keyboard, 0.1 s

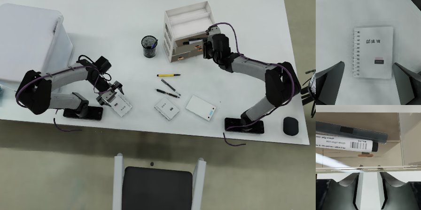R 272 910 659, -20 51 84, 96 -6 27, 24. L -200 978 394, 60 67 -44, -69 16 -70, 86. Camera 1036, 2 94 35, 100 -2 0

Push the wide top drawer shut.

R> a2 r5 w3 i1 j1
